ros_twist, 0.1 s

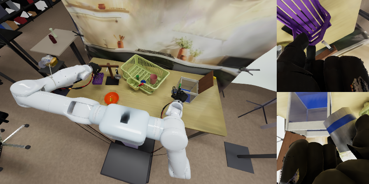R 397 -300 224, 64 37 -67, -67 69 -26, 53, tips -2 -102 212, 1 -180 197, -4 -126 111, 10 -126 101, 20 -115 89. L 430 431 258, 5 -25 -97, 98 22 0, 7, tips 19 147 191, 21 157 180, -1 135 104, 16 126 89, 28 121 85. Camera -138 -92 1042, 50 12 -86, 24 -97 0

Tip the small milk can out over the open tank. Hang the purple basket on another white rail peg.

right_twist: {linear: {x: -0.045, y: 0.099, z: -0.071}, angular: {x: 0.20, y: -0.06, z: 0.14}}
right_gripper: {position: 0.009}
right_thumb: {thumb_x: 0.000, thumb_y: 0.000, thumb_z: 0.000}
right_index: {index_x: 0.000, index_y: 0.000, index_z: 0.000}
right_middle: {middle_x: 0.000, middle_y: 0.000, middle_z: 0.000}
right_ring: {ring_x: 0.000, ring_y: 0.000, ring_z: 0.000}
right_little: {little_x: 0.000, little_y: 0.000, little_z: 0.000}
left_twist: {linear: {x: -0.008, y: 0.013, z: -0.003}, angular: {x: 0.00, y: 0.00, z: 0.00}}
left_gripper: {position: 0.000}
left_thumb: {thumb_x: 0.000, thumb_y: 0.000, thumb_z: 0.000}
left_index: {index_x: 0.000, index_y: 0.000, index_z: 0.000}
left_middle: {middle_x: 0.000, middle_y: 0.000, middle_z: 0.000}
left_ring: {ring_x: 0.000, ring_y: 0.000, ring_z: 0.000}
left_little: {little_x: 0.000, little_y: 0.000, little_z: 0.000}
